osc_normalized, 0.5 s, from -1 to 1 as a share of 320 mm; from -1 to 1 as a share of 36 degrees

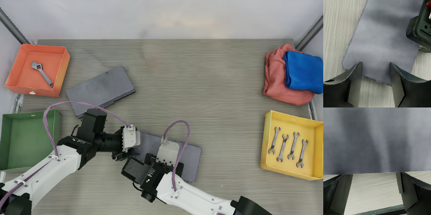R 203 -3 18, 32 -13 -94, -26 -96 4, 72. L 308 82 57, 8 -83 -55, -99 -10 1, 45. Camera 135 -7 863, 37 1 -93, 1 -100 0

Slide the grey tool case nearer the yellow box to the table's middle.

[-0.035, 0.004, 0.080, -0.197, -0.715, -0.009, -0.56, 0.000, 0.000, 0.000, -0.002, 0.001, -0.002, 0.04]
